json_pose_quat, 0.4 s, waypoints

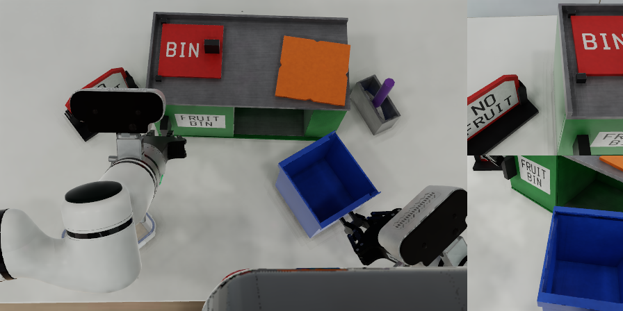R 229 -135 94, 44 37 -82, 65 -76 0, 14. L 362 149 109, 57 -3 -82, -5 -100 0, 24. Camera 101 44 791, 32 -1 -95, -2 -100 0
{"right": {"position": [0.229, -0.135, 0.094], "rotation": [0.106, -0.896, -0.328, -0.282], "gripper": 0.014}, "left": {"position": [0.362, 0.149, 0.109], "rotation": [0.007, 0.954, -0.023, 0.300], "gripper": 0.024}}

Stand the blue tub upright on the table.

{"right": {"position": [0.228, -0.135, 0.085], "rotation": [0.096, -0.897, -0.327, -0.281], "gripper": 0.000}, "left": {"position": [0.363, 0.149, 0.109], "rotation": [0.008, 0.954, -0.024, 0.300]}}
